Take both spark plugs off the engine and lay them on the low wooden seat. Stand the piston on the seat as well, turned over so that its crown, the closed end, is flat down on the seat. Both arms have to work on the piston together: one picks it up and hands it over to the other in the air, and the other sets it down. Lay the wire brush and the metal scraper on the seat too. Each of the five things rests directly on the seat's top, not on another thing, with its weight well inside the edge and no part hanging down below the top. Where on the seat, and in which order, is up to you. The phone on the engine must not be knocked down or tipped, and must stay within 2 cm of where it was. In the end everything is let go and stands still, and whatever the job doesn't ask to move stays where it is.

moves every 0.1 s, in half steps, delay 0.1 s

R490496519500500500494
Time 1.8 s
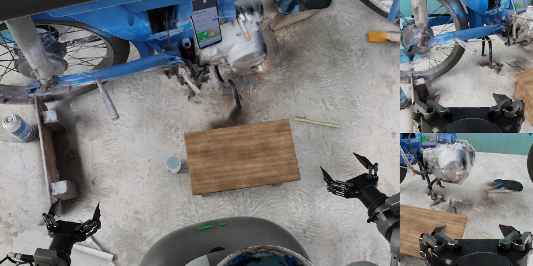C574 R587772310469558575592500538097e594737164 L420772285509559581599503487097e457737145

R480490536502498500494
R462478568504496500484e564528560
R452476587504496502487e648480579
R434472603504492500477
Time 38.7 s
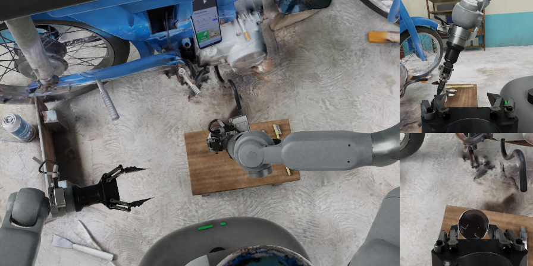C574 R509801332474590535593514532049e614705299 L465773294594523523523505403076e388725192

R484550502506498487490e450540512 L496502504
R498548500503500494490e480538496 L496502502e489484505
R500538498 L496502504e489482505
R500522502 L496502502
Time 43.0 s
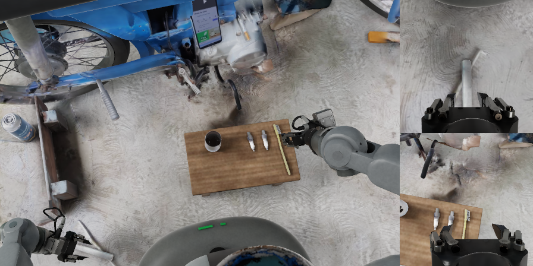C574 R564789334486591540594500534073e648689261 L406863252541591488472500404039e392733196

L502522498
L498518502
L498510500500498500465
L498502502500498500465
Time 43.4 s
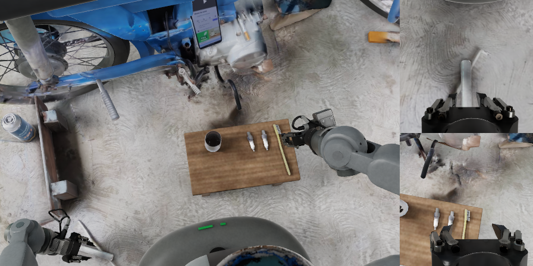C574 R564789334486591540594500534073e648689261 L407867251541590488472499404030e393735198

L498500500500500500476
L498500500500500500483
L498500500500500500483
L498500500500500500483
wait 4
L504478502
L511456505
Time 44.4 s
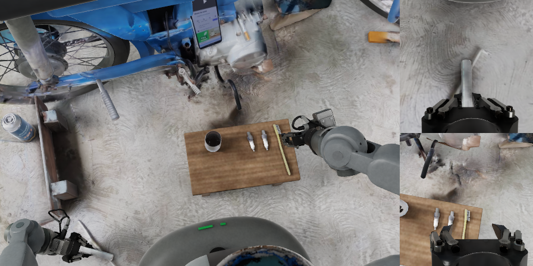C574 R564789334486591540594500534073e648689261 L407867251541590488473499404018e393734198

L528436521
L543430531502500498490
L567418550502498498490
L582408560
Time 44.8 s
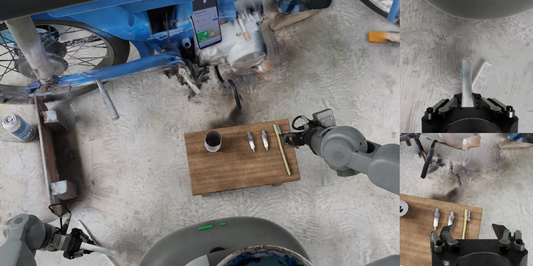C574 R564789334486591540594500534073e648689261 L412855255540591488474498403018e389728196

L596398572504498498490
L594396573504498498490
L594396575502498496490
L594396575502498496490
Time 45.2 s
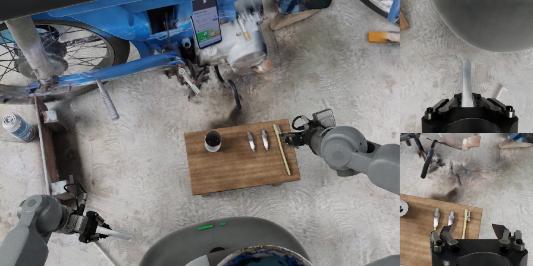C574 R564789334486591540594500534073e648689261 L429836267540591489478498403018e386725198

L600402574504496498490
L607408571e502518551
L619422564502498498490e511528564
L626436559
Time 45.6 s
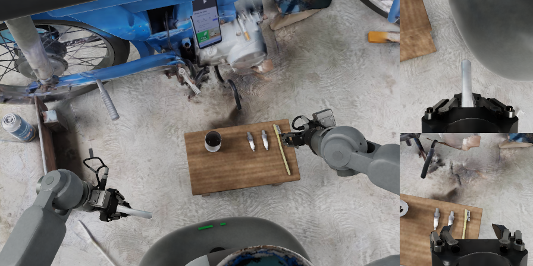C574 R564789334486591540594500534073e648689261 L447818282541591491482499402018e388729206

L641456552502500496490
L643470551e543552585
L644484543500500498490e546544592
L642492543502500500490
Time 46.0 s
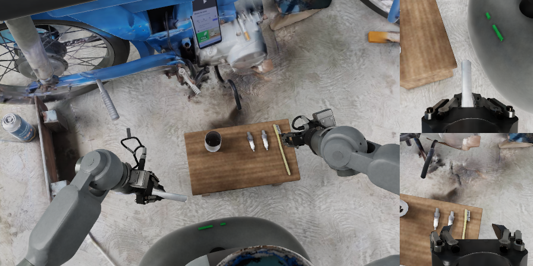C574 R564789334486591540594500534073e648689261 L474811292542591492484499401018e396740221

L645496537500498498490
L643498535
L637500536e572522593
L631500535500498500490e572512593
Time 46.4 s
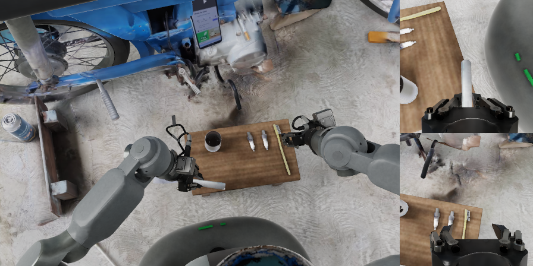C574 R564789334486591540594500534073e648689261 L503810300542590493485500401018e411749238

L603508532
L584516524
L560532521
L554538520
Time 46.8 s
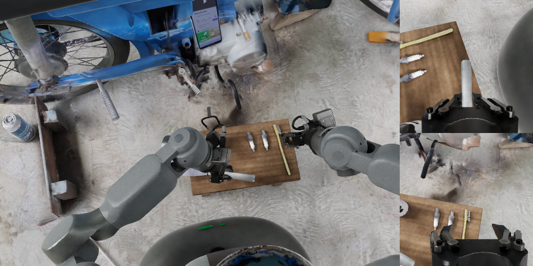C574 R564789334486591540594500534073e648689261 L523812306542591494486500401018e424752251

L537536512e528502521
L525528509e516498518
L509522507
L506516501
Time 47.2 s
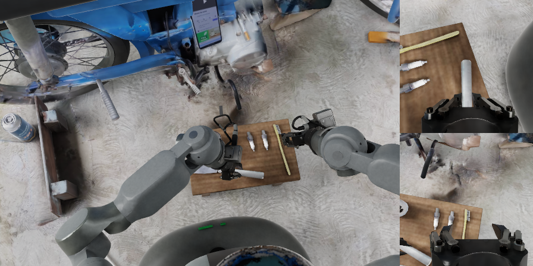C574 R564789334486591540594500534073e648689261 L530819309542591494486500401018e430753255

L502508498
L502504496
L502502496
L502500496
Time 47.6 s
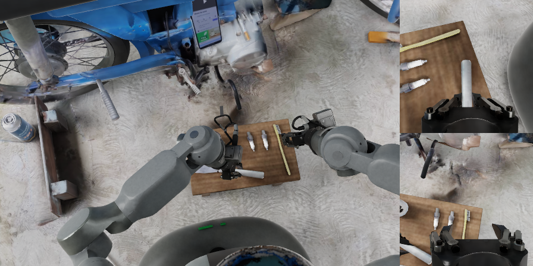C574 R564789334486591540594500534073e648689261 L530821309542591494486500401018e430753255

L502500496
L502500496
L502500496
L502500496
L502500496
L502500496
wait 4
L500500500500500500514
L500498500500500500513
L492478501498500496511
L483456504499500490500
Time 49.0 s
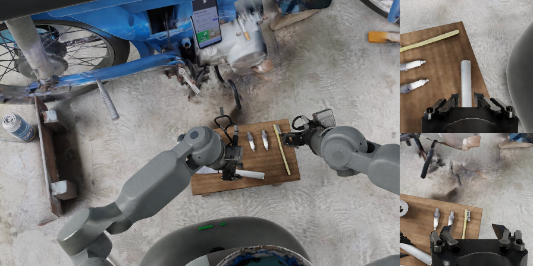C574 R564789334486591540594500534073e648689261 L530820308542590493486499401028e429753254

L451434506500500484500
L426420497498500480500
L396422492498498480500e393460447
L383426485501498478500e387448437
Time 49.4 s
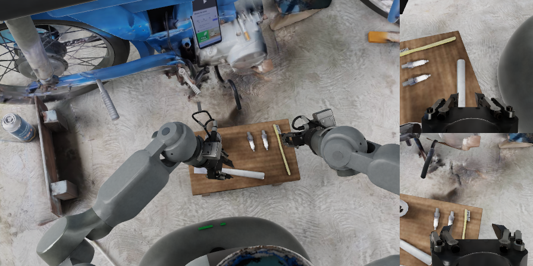C574 R564789334486591540594500534073e648689261 L519807307553584491485498401030e418750248

L385440485500498482500
L397446484500500484500
L427458490500500486500
L444472496501498492500e451454474
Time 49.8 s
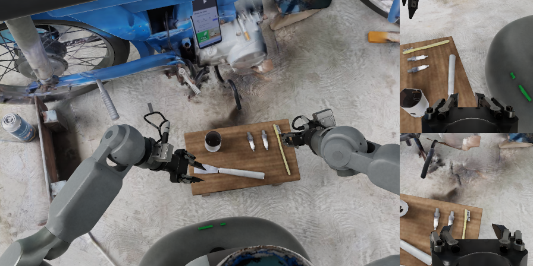C574 R564789334486591540594500534073e648689261 L499795303564576490485499401030e401741237

L476486497e468466494
L485496504
hold
L500498504
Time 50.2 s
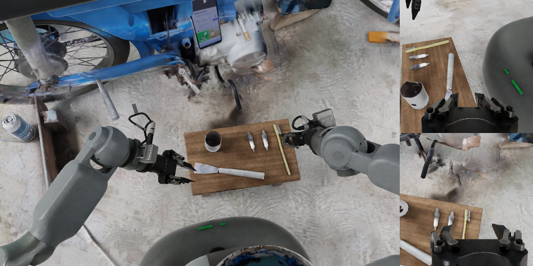C574 R564789334486591540594500534073e648689261 L494793302566574490486499401030e395736234

L500498504
L500498504
L497498506
L497498506
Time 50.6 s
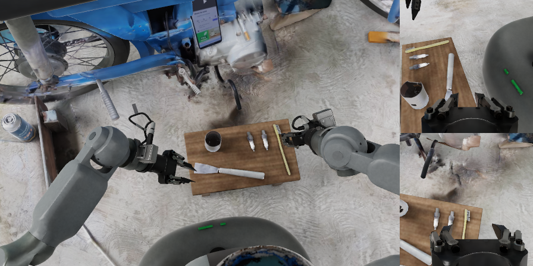C574 R564789334486591540594500534073e648689261 L494793302566574490486499401030e395736234

L500498504
L500498504
L498498504
L498498504
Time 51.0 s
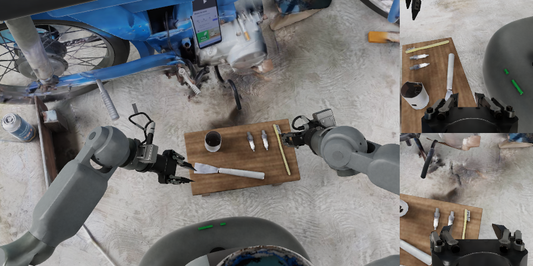C574 R564789334486591540594500534073e648689261 L494793302566574490486499401030e395736234

L498498504
hold
hold
hold
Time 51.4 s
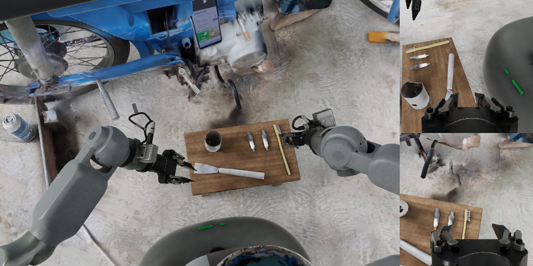C574 R564789334486591540594500534073e648689261 L494793302566574490486500401030e395736234

done
